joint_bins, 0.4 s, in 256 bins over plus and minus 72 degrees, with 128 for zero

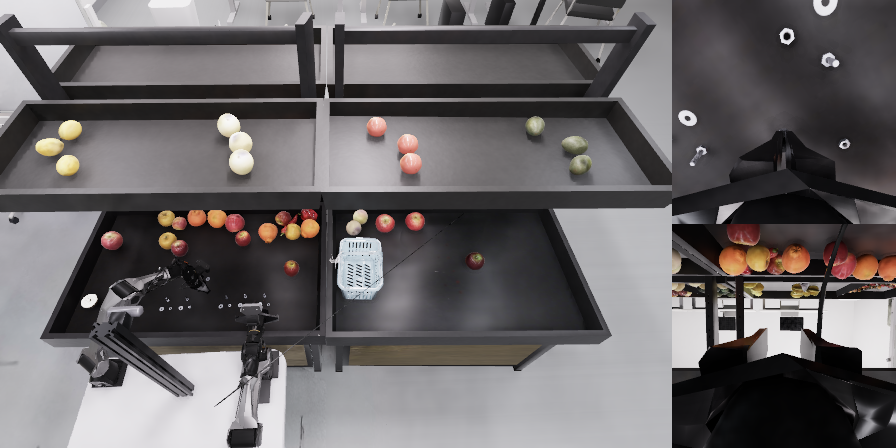R joints 0 12 -5 2 19 -2, 188 -295 274, 94 -1 -34, 1 100 -1, 29. L joints -36 139 -95 -1 47 2, 382 22 47, 8 -6 -99, 60 80 0, 3. Camera -445 -565 1627, 60 -2 -80, -4 -100 0

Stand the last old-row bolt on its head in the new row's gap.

128 128 128 128 128 128 88 125 129 135 127 121 129 0
